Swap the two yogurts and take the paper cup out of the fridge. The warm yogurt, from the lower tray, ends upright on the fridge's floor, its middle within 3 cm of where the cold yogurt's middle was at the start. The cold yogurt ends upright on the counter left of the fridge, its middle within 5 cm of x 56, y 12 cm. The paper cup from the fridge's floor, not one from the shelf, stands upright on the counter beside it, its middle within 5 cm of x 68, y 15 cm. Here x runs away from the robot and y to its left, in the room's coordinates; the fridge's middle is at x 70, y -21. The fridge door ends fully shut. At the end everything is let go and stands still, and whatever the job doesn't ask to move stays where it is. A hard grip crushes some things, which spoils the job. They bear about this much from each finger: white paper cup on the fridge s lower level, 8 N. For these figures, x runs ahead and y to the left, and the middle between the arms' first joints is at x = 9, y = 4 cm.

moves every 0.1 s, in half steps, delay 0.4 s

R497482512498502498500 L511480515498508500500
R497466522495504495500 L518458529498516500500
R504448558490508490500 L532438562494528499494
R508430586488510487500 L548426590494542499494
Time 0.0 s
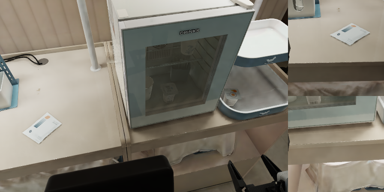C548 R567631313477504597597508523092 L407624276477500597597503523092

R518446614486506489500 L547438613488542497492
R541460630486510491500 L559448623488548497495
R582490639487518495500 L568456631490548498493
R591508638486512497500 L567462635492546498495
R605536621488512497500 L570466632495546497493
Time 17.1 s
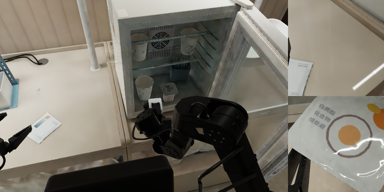C548 R508665371491550586599499511056 L415619334541520589591499458091

R505512503
R506506501
R506502501
R506502501
R506502501
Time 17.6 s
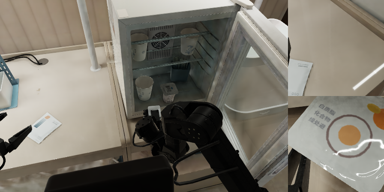C548 R508675373491550586599500510056 L415619334541520589591499458091

R506504499
R506504499
R504502501
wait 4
R500500500500500500530
R500500500500500500530
R500500500500500500520
hold
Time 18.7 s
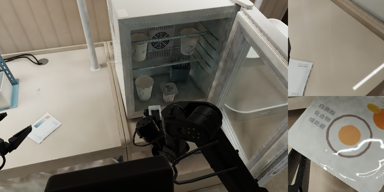C548 R508675374491549586600500510056 L415619334541520589591499458091

hold
hold
hold
R503488478
R503476456
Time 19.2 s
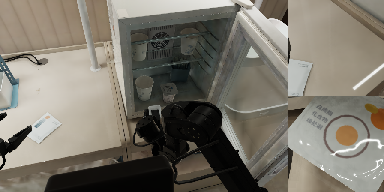C548 R508675374491550586600500510084 L415619334541520589591499458091

R503448441
R499428438
R501402466
R502390490503498503500
R520400529515500505500
R535420555523500505500
R565454580530502504500
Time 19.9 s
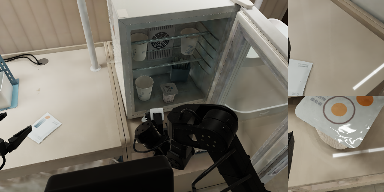C548 R510666363492550586600499510084 L415619334541520589591499458091

R582472595538502504500
R575488580532506505500
R557500557520506502500
R525498526510500500500
R510496510
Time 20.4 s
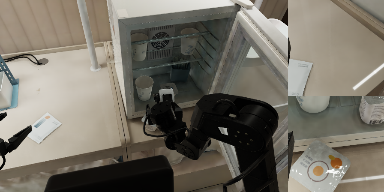C548 R517646375489533594599500512084 L415619334541520589591499458091

hold
hold
hold
hold
R498522510492500500500
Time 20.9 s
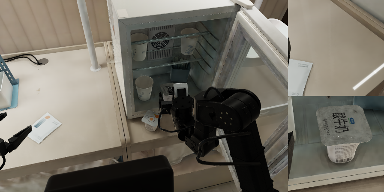C548 R526645385491520597600500509084 L415619334541520589591499458091

R498546520484500499500
R498566536480502500500
R500576547478502499500
R500562549484502501492
R500542549494502501492
R498524547500502502488
R499522543500502502492
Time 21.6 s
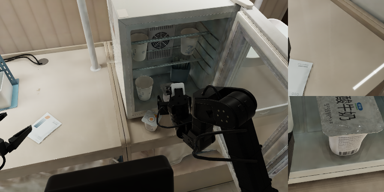C548 R525652388490529595599499510084 L415619334541520589591499458091

R500514527500500500484
R501506513500500500484
R502502502500500500484
R502500502500502500484
R502500500498502500484
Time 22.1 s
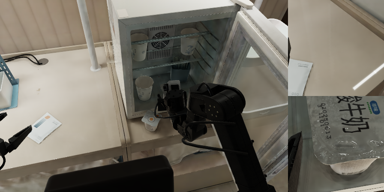C548 R525663399491535593600500510067 L415619334541520589591499458091

R500500500500500500484
R500500500500500500484
R500502500500500500492
R500502500500500500492
R500502500498500500492
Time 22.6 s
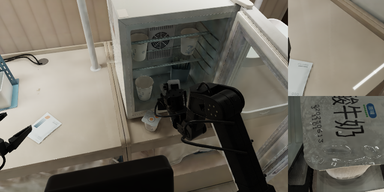C548 R525663400491535593599500510045 L415619334541520589591499458091

hold
hold
hold
hold
R501478496
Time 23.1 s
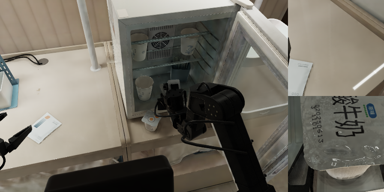C548 R525663400491535593599500510044 L415619334541520589591499458091

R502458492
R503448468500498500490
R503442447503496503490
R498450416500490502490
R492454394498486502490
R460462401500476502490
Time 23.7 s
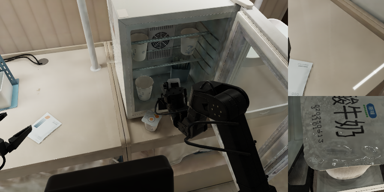C548 R525661399491538592599498510044 L415619334541520589591499458091

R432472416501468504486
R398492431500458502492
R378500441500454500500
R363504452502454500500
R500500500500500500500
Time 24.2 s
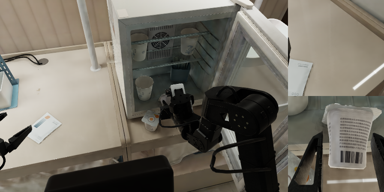C548 R524651380483539591598499519036 L415619334541520589591499458091

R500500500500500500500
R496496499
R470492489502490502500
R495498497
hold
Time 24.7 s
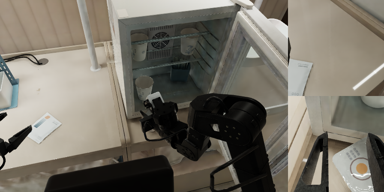C548 R503652370459539582589500545029 L415619334541520589591499458091

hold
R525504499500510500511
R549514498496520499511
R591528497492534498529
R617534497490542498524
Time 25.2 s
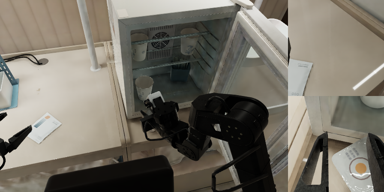C548 R501651369457539581588500547029 L415619334541520589591499458091

R603530496493538496524
R579522497495528497513
R537508498498514502506
R516502499
hold
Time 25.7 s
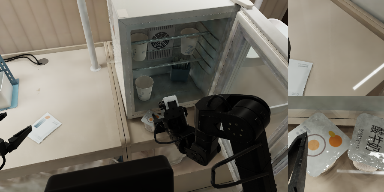C548 R519656369478543587597500525064 L415619334541520589591499458091

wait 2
R502522492498502500496
R503546488496502499500
R503574484490502498491
R503584486488504497492
R498570510493502496494
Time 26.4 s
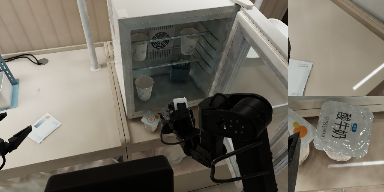C548 R526658369486544589599501516072 L415619334541520589591499458091

R493554533
R492532547
R494520548
R495512542
R496508538
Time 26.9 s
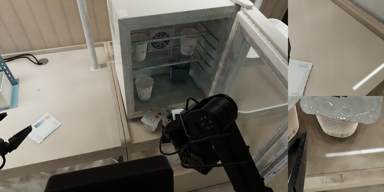C548 R527673367489550586599500513062 L415619334541520589591499458091

R497504524500500500491
R498502510500500500491
R498502502500500498482
R500502500500500498482
R498502500500498498482
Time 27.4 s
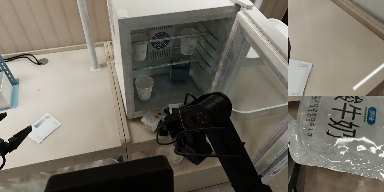C548 R525677378488549586599501513059 L415619334541520589591499458091

R500502500500498498482
R500502500500500498491
R500502500500500500491
R500502500498500500491
hold
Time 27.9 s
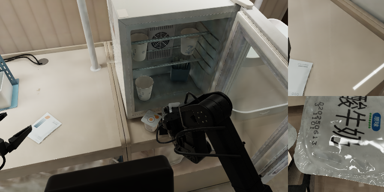C548 R525677379489549586599501513048 L415619334541520589591499458091

hold
hold
hold
R515488497
R531474499
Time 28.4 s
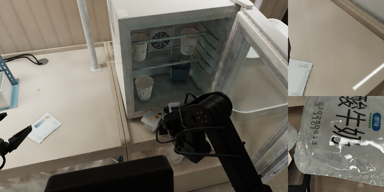C548 R525677379489549586599500513048 L415619334541520589591499458091

R529444496
R515416497
R491388496507496504490
R477378493509492504490
R444398486509480506490
R416424480509472506490
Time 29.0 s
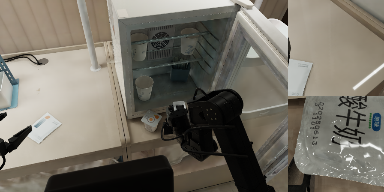C548 R530674377490553584599499513048 L415619334541520589591499458091

R386456469507460504490
R367472461507452504490
R356480465507452506490
R355486469507454506490
R353500478505460503490
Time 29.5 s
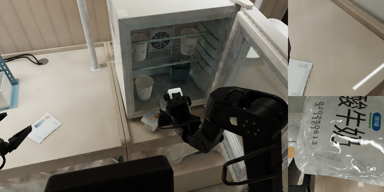C548 R522655373480551584597500523047 L415619334541520589591499458091

R354506487503464503490
R351512496502470502490
R356516505503476503490
R355516507503478503490
R358518506502478502490
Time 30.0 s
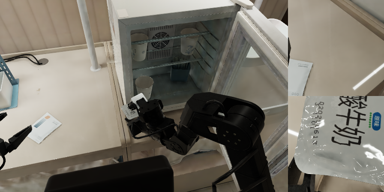C548 R486655364447550569579500561047 L415619334541520589591499458091

R384524508503482503490
R410530511503488505490
R444548512503494505490
R464560513503498505490
R480548508
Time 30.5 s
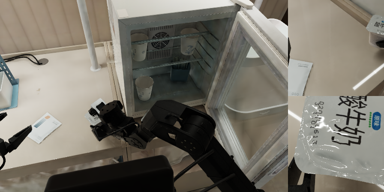C548 R454664364436552556566500576047 L415619334541520589591499458091

R487528503
R491500502
R494496499
R496496499
R494496499
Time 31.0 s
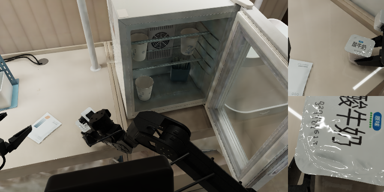C548 R444678366434552554563500578047 L415619334541520589591499458091

R494496499
R496496499
R496496499
R497496497
R498496500
R498496500
hold
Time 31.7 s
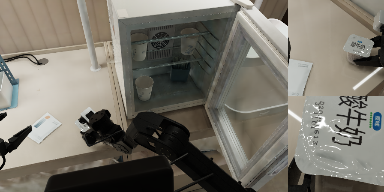C548 R443678366433550554563500578047 L415619334541520589591499458091

hold
R500498502500500500538
R500498500500500500538
R500498500500500500527
R502500500500500500508
hold
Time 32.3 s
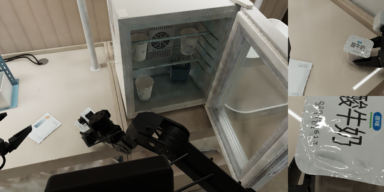C548 R443678366432550554562500578052 L415619334541520589591499458091

hold
hold
R517490489
R530480476
R557456465502502500500
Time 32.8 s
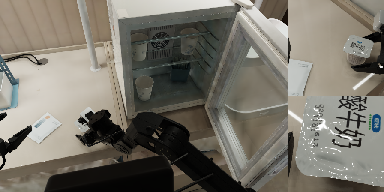C548 R443677366432550554562500578084 L415619334541520589591499458091

R576440461503504503500
R595428476507510508500
R608424493508514510500
R619426507510518510500
R622424512510520510500
R620430524512518511500
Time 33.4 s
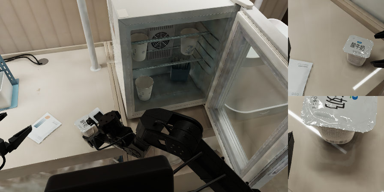C548 R454668360432547556563500577084 L415619334541520589591499458091

R619434536514516511500
R616448558514516513500
R611458571514516513500
R605466584514516511500
R598474587514514511500
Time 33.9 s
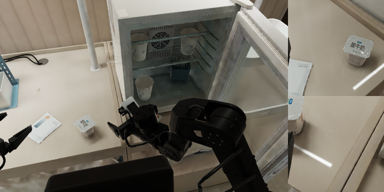C548 R481650363436534569573500568084 L415619334541520589591499458091

R577480570512510509505
R556492551507508506505
R526496524503504503500
R510496510
hold
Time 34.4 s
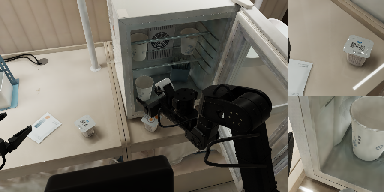C548 R505639380441518579580500560085 L415619334541520589591499458091

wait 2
R497520514497492495500
R496540526491484492500
R501552543484476488500
R501548553483470486500
R491532559490480490500
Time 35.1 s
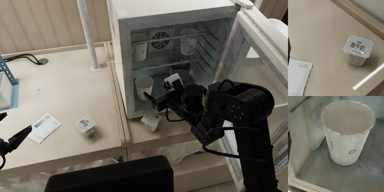C548 R509639385441515579580500559089 L415619334541520589591499458091

R479524557493490494500
R466524542497494497500
R464522535
R466518525500498500495
R469516522498498500495
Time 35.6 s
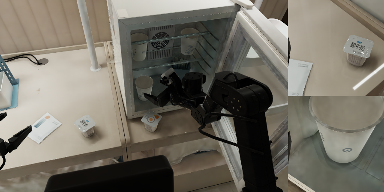C548 R507649395429529564567499574089 L415619334541520589591499458091

R483508515498500500495
R492502507500500500495
R500500500500500500495
R500502500498500500495
R500502500498502502495
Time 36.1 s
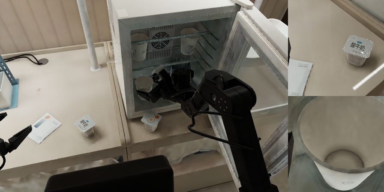C548 R500653402428530562565499576084 L415619334541520589591499458091

R500500500500502502495
R500502498500500500495
R498502498498500500495
R500502500498500500495
hold
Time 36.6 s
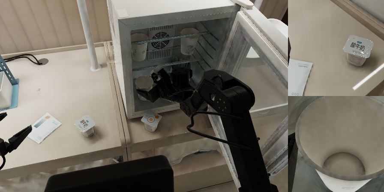C548 R499653403428530562565499576076 L415619334541520589591499458091

hold
hold
hold
R500500500500500500495
R500500500500500500495
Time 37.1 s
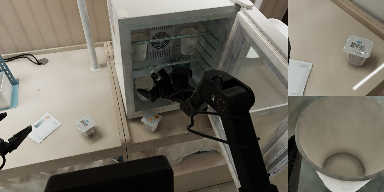C548 R499653403428530562565499576069 L415619334541520589591499458091

R500500500500500500495
R500500500500500500508
hold
hold
hold
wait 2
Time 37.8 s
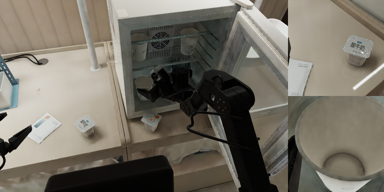C548 R499653403428530562565499576069 L415619334541520589591499458091

R511484488
R519470478500502500500
R532460446500510500500
R544456421498516498500
R531460396497516497500
R514460386497514497500
R471468387497510495500
R439474393497506495500
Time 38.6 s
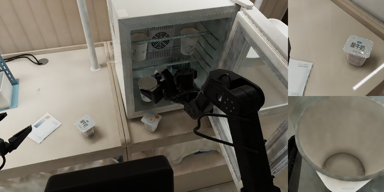C548 R503649399430531564567500574069 L415619334541520589591499458091

R398480404
R383488417497496497500
R365492444498492500500
R356490467500488500500
R354498493500488500500
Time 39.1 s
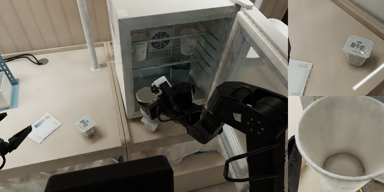C548 R500641372441535572577499564069 L415619334541520589591499458091

R355500507502490500500
R366502541503496503500
R377506567
R399508599503504505500
R415508617505508505500
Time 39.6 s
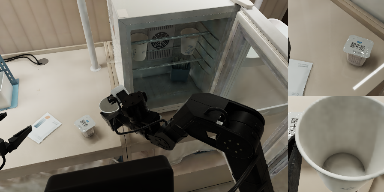C548 R469640363437538568573500568069 L415619334541520589591499458091

R438518617505510505500
R450526608503510505500
R472558590502510502500
R491582578502508500500
R503596554502506500500
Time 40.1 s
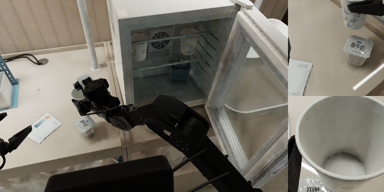C548 R444642378437536569573500568069 L415619334541520589591499458091

R505594532
R501564513
R499536504
R497506503
hold
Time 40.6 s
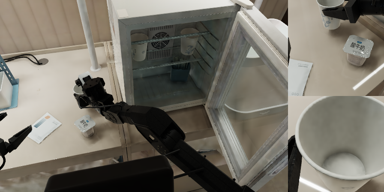C548 R438657398441534573578500562069 L415619334541520589591499458091

hold
hold
hold
hold
R500500500500500498518
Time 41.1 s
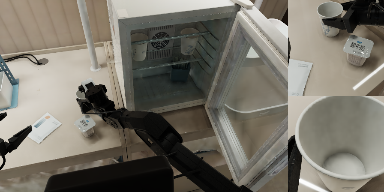C548 R438666400441533574579501562069 L415619334541520589591499458091

R500500500500500498518
R500500500500500500511
hold
hold
hold
hold
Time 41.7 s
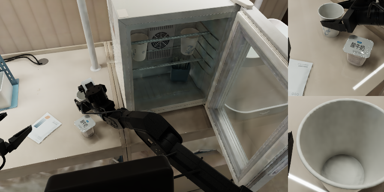C548 R438665400441533574578500562085 L415619334541520589591499458091

R506480491
R512458484
R520434463
R524414448503498505500
R529424412507494506500
R538446390507494506500
R557468377503498503500
